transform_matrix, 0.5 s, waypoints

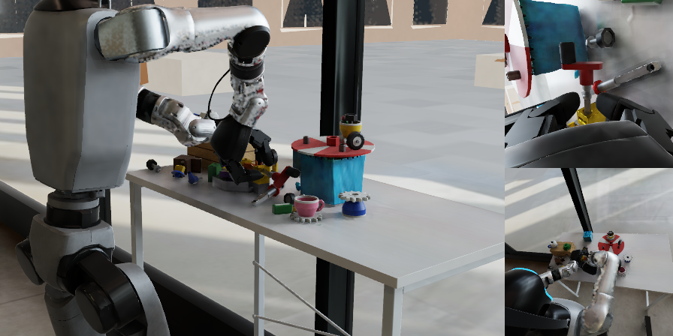R 329 -67 60, 73 -22 -65, -63 15 -76, 18, tips -25 67 124, -23 90 116, -53 38 50. L 361 -2 43, 16 -54 -83, 92 -21 32, 27, tips 21 65 121, 23 97 124, 50 39 48. Camera -589 -1060 372, 65 72 -22, 74 -67 1
right matrix: -0.265 -0.634 0.726 0.329 -0.964 0.153 -0.219 -0.067 0.028 -0.758 -0.651 0.060; gripper: 0.018; thumb: -0.025 0.067 0.124; index: -0.023 0.090 0.116; middle: -0.053 0.038 0.050
left matrix: 0.348 0.924 0.159 0.361 0.814 -0.213 -0.541 -0.002 -0.466 0.317 -0.826 0.043; gripper: 0.027; thumb: 0.021 0.065 0.121; index: 0.023 0.097 0.124; middle: 0.050 0.039 0.048

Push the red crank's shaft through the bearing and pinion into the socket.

right matrix: -0.275 -0.631 0.726 0.332 -0.960 0.144 -0.239 -0.073 0.047 -0.763 -0.645 0.059; gripper: 0.024; thumb: -0.025 0.068 0.123
left matrix: 0.348 0.924 0.157 0.361 0.814 -0.214 -0.541 -0.002 -0.466 0.315 -0.827 0.043; gripper: 0.034; thumb: 0.021 0.066 0.121
